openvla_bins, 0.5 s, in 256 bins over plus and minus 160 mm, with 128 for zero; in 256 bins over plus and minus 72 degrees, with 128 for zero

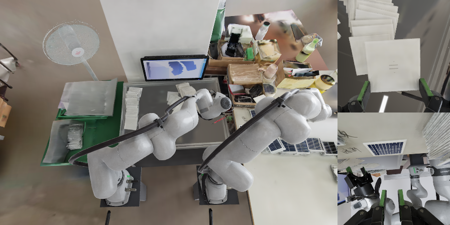R 590 80 1155, -87 27 42, 3 86 -50, 25. L 294 -30 1350, -7 6 100, 90 -43 9, 89. Camera 1246, -1 -46 -89

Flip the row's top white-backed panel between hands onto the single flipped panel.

119 123 130 82 141 150 70 135 145 83 126 148 135 223
